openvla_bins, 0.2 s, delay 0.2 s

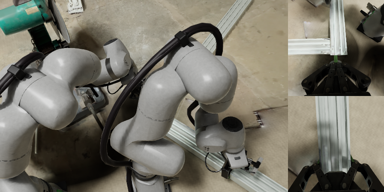R 398 329 1070, 26 67 69, -60 67 -43, 89. L 8 23 1165, 43 73 54, -59 68 -45, 0. Camera 1107, 0 -53 -85

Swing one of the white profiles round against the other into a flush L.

128 128 128 128 128 128 140 128 128 128 128 128 128 0
